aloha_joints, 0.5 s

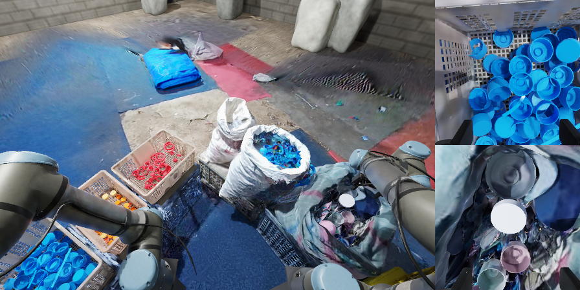R joints -114 -96 -116 -61 91 1, 378 -615 801, 0 0 -100, -43 -90 0, 87. L joints 11 -116 -98 -56 92 40, 11 927 742, 0 0 -100, 87 -49 0, 87. Camera -91 61 1606, 67 3 -74, 5 -100 1
[0.191, -2.028, -1.714, -0.984, 1.600, 0.695, 1.00, -1.989, -1.668, -2.016, -1.057, 1.590, 0.022, 1.00]

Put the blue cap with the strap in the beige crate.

done
